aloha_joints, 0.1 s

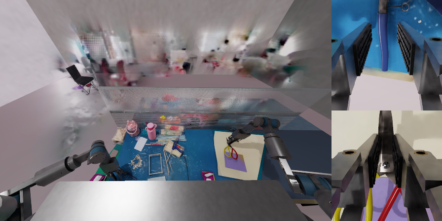R joints 133 -51 -99 -58 36 93 -4, 496 -589 84, 16 -2 -99, -16 -99 0, 13. L joints -94 -54 141 -120 -36 96 -72, 236 344 47, -20 -5 -98, 24 -97 1, 28. Torso joints 193. Base. Camera 52 4 866, 75 -1 -66, -1 -100 0
[-1.634, -0.938, 2.463, -2.093, -0.629, 1.668, -1.252, 0.30, 2.314, -0.884, -1.728, -1.016, 0.633, 1.621, -0.077, 0.14, 0.193, 0.000, 0.000, 0.000]

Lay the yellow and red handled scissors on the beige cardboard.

[-1.634, -0.938, 2.463, -2.093, -0.629, 1.668, -1.252, 0.32, 2.310, -0.891, -1.731, -1.000, 0.633, 1.598, -0.080, 0.00, 0.193, 0.000, 0.000, 0.000]
